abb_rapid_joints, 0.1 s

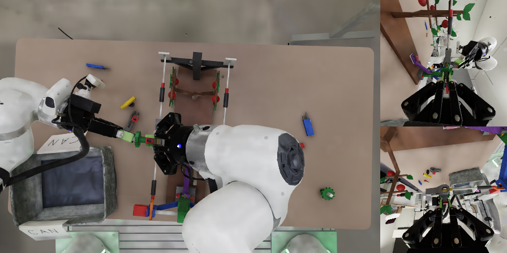R joints 1 -2 42 -118 49 140 109, 436 94 252, 5 68 -73, -100 9 1, 17. L joints 13 16 -10 -121 -71 76 51, 445 159 208, -36 -93 1, 0 1 100, 10. Camera 455 -8 852, 2 2 -100, -1 -100 -2
T_ROB_R: MoveAbsJ [0.8,-2.0,42.1,-118.0,48.6,140.0,109.2], vmax, fine, tool0;
T_ROB_R: g_MoveTo 16.7;
T_ROB_L: MoveAbsJ [12.8,15.7,-10.1,-120.9,-71.0,75.5,51.2], vmax, fine, tool0;
T_ROB_L: g_MoveTo 9.7;

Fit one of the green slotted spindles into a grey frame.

T_ROB_R: MoveAbsJ [0.8,-2.0,42.1,-118.0,48.5,140.0,109.3], vmax, fine, tool0;
T_ROB_R: g_MoveTo 0.0;
T_ROB_L: MoveAbsJ [12.6,16.6,-10.5,-120.6,-71.6,75.2,52.3], vmax, fine, tool0;
T_ROB_L: g_MoveTo 0.0;
